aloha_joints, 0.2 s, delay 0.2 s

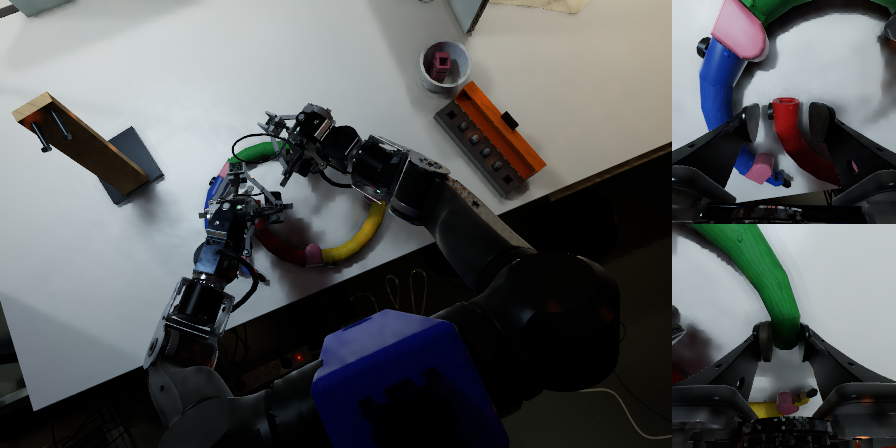R joints 45 1 -51 30 30 9 -51, 379 -44 21, 16 9 -98, 58 -81 2, 30. L joints -27 -16 53 67 -38 19 55, 321 91 23, 26 -8 -96, -30 -95 -1, 60. Camera 93 12 919, 14 -6 -99, -41 -91 0
[-0.476, -0.285, 0.927, 1.171, -0.662, 0.339, 0.967, 0.71, 0.785, 0.010, -0.886, 0.517, 0.531, 0.161, -0.898, 0.36]

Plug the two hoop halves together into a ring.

[-0.474, -0.288, 0.929, 1.174, -0.665, 0.341, 0.970, 0.03, 0.785, 0.010, -0.886, 0.517, 0.531, 0.161, -0.898, 0.00]
